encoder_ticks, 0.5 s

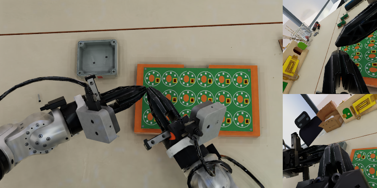R joints -18 -20 38 -14 38 1 -15, 318 21 119, 85 53 1, 50 -80 -32, 1. L joints -73 62 -105 16 -35 -47 5, 324 42 111, 43 -89 -18, -75 -23 -62, 2. Camera 163 -12 690, 26 9 -96, 1 -100 -8
1847,1825,2480,1887,2486,2064,1882,1,1220,2753,851,2230,1647,1515,2100,2

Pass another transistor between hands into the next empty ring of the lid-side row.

1848,1825,2482,1886,2485,2069,1882,0,1220,2753,851,2230,1647,1515,2100,14
